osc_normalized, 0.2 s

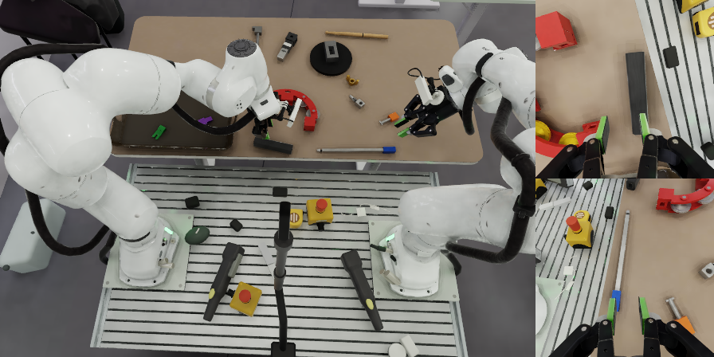R 300 -358 91, -14 65 -75, 98 17 -3, 32. L 299 44 62, -4 -16 -99, -98 20 1, 42. Camera -313 9 1073, 41 2 -91, 4 -100 -1

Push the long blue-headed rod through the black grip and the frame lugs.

[-0.119, -0.004, -0.128, 0.229, -0.008, -0.151, 0.27, -0.093, 0.032, -0.035, -0.044, -0.003, -0.007, 0.04]
